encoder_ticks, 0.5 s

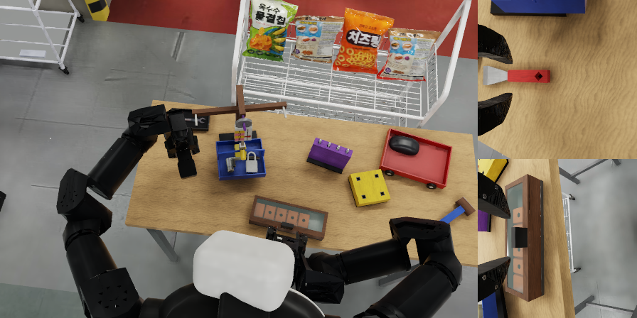R joints 108 -133 -58 -144 85 30 97, 303 -118 95, 57 -8 -82, 15 99 1, 57. L joints -61 36 -59 -69 -42 -43 -80, 533 221 64, 13 4 -99, -31 95 0, 47. Camera -8 16 1328, 39 2 -92, 9 -100 2
3279,529,1385,405,3020,2391,3149,57,1349,2454,1375,1262,1574,1560,1132,47

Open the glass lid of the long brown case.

3285,524,1385,491,2981,2385,3060,58,1349,2454,1375,1262,1574,1560,1132,48
